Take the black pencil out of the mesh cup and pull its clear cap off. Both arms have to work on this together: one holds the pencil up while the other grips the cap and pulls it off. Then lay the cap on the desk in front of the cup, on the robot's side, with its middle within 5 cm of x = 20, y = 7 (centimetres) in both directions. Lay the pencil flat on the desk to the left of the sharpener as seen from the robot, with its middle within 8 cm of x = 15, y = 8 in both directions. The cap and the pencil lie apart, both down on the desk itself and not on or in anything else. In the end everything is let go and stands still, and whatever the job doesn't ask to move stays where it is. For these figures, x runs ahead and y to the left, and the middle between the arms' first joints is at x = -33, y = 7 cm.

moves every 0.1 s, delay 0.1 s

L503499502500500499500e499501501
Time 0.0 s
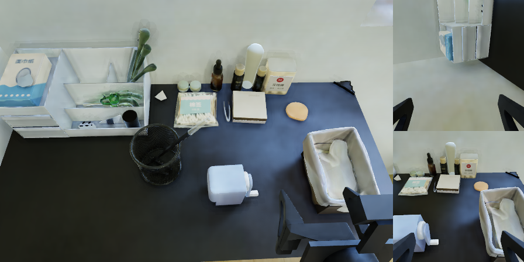C560 R540596282494539592600502505089e542580123 L417591278497535593500594465089e453580124

R499502499 L506497508501499495500e497503506
R499502499 L518495517502499489500e493506512
R499502499 L529493526503499484500e489510519
L538492532502500480500e485512525
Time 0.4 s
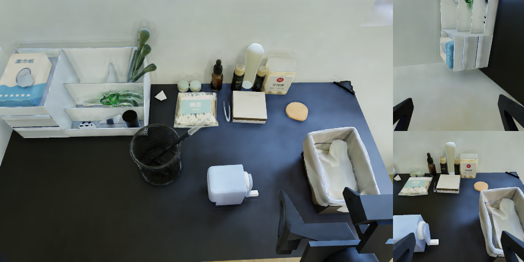C560 R540596282494539592600502505089e542580123 L425590283501534594513593466089e451581127

L545494534499502477500e482513529
L552497533496503476500e480514532
L558499529494504476500e479513534
L562502524491506477500e478511535
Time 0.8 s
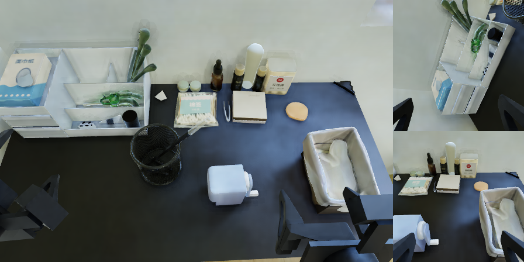C560 R540596282494539592600502505089e542580123 L448589295518534592543582461089e444586137

L561506517487507478500e478510535
L558508511486507481500e479508534
L553509506486507484500e480506532
L546511500485507487500e482505529
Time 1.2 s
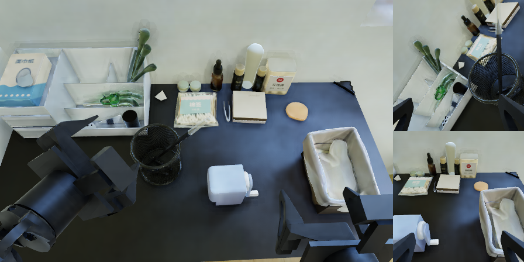C560 R540596282494539592600502505089e542580123 L475593299540542582558557442089e436589149

L535511498486506491500e484503524
L524507498490504494500e488502519
L512504500494502497500e492501512
L502502502e496500506
